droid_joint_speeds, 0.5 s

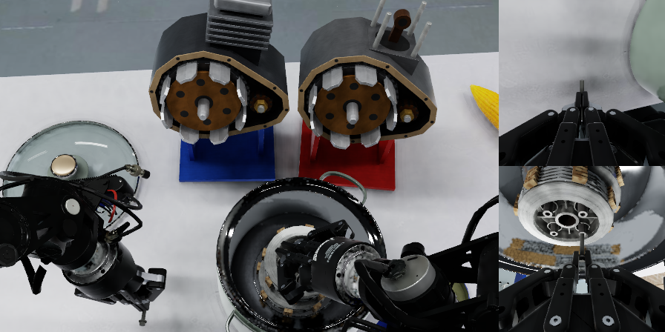R joints 90 -15 -21 103 120 -7 33, 363 22 134, 42 47 -78, -75 66 -1, 10. L joints -86 41 28 -89 24 -39 24, 300 226 84, -9 -24 -97, 3 -97 24, 4. Camera 96 67 902, 46 1 -89, 3 -100 0

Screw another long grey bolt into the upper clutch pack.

[0.27, 0.37, -0.17, 0.04, 0.68, 0.62, 0.37, 1.00, -0.01, 0.12, 0.02, 0.14, -0.68, -0.09, 0.04, 1.00]
